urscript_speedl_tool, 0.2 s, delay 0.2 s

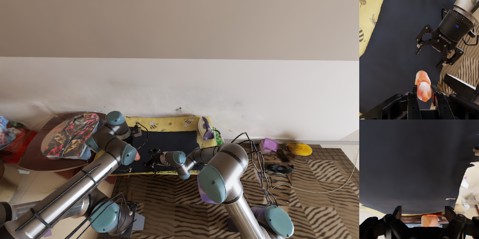R -239 925 408, -80 55 23, -27 0 -96, 87. L -300 784 407, -1 100 0, 33 0 -94, 30. Camera 1049, 0 77 64, 100 0 0

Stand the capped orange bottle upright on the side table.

speedl(in_tool([0.000, 0.000, 0.000, 0.00, 0.00, 0.00]), a=5) # right
rq_move(0) # right
speedl(in_tool([-0.049, -0.019, -0.021, 0.00, 0.00, -0.13]), a=5) # left
rq_move(255) # left
